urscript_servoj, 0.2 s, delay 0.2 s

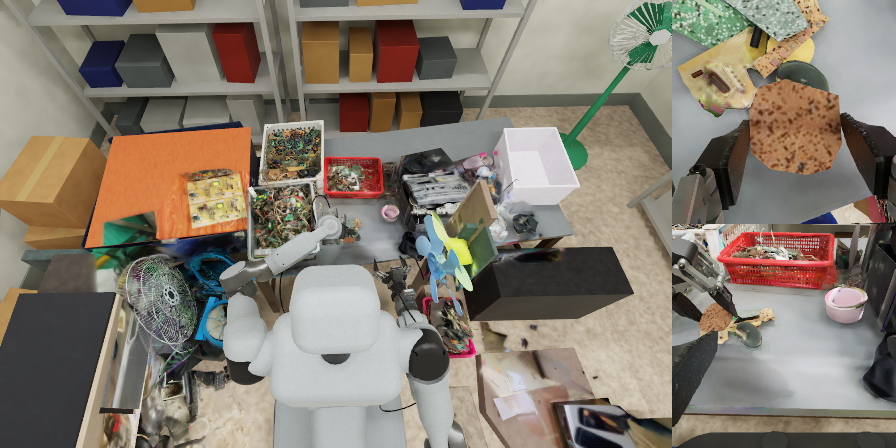R joints -103 77 34 127 12 -11 -4, 412 -206 178, 94 14 -30, 14 -99 -1, 100. L joints 12 -73 36 -83 -118 28 -63, 561 -64 80, 34 -28 -90, -2 -96 29, 55. Camera -154 -2 1408, 51 0 -86, -2 -100 -1
servoj([-1.7905, 1.3462, 0.5881, 2.2203, 0.2070, -0.1957, -0.0634]) # right
rq_move(0) # right
servoj([0.2017, -1.2746, 0.6337, -1.4468, -2.0597, 0.4878, -1.1047]) # left
rq_move(115) # left

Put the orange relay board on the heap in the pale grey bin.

servoj([0.0065, -1.1562, 0.7756, -1.5494, -2.0987, 0.6268, -1.2153]) # left
rq_move(218) # left
